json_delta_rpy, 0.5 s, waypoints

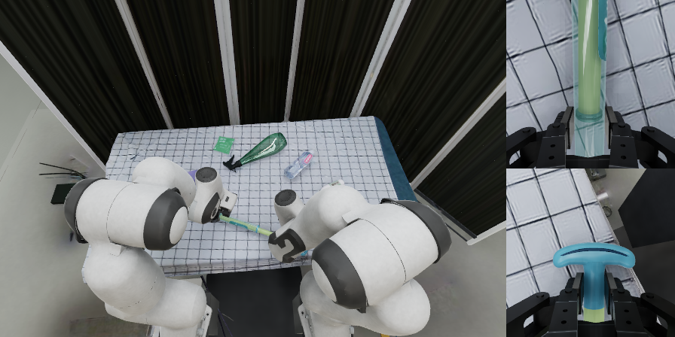R 235 -178 46, -13 -23 -96, -93 36 4, 19. L 360 149 41, -1 1 -100, -94 34 1, 27. Camera -88 -13 1099, 54 1 -84, -1 -100 -2

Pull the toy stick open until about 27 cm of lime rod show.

{"right": {"position": {"x": 33.6, "y": -48.1, "z": 3.3}, "rotation": {"roll": -0.7, "pitch": -0.2, "yaw": 5.9}, "grip": 0.00}, "left": {"position": {"x": 19.0, "y": 47.0, "z": 7.1}, "rotation": {"roll": -0.5, "pitch": -0.3, "yaw": 4.7}, "grip": 0.00}}
